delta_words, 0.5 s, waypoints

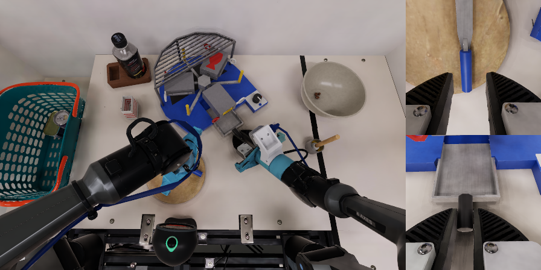R 117 570 172, -46 60 65, 82 1 57, 16. L -41 517 77, 5 100 5, 47 -7 88, 33. Camera 588, 0 95 30, 100 0 0

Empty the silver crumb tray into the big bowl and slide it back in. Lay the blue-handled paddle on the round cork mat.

R left 8 down 1 away 13 tipright 1 close 16 L right 0 open 1
